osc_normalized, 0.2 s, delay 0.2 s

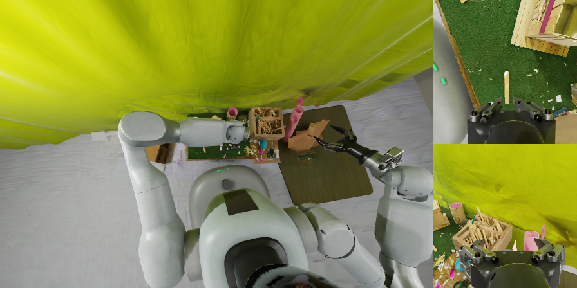R 299 -466 276, 77 29 -57, 37 -93 2, 97. L 331 -97 39, -6 -16 -98, 93 -37 0, 21. Camera 210 53 899, 17 -3 -98, -16 -99 0

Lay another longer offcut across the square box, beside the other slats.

[0.000, 0.000, 0.000, 0.000, 0.000, 0.000, -1.00, 0.000, -0.003, 0.002, 0.000, 0.000, 0.000, 0.57]
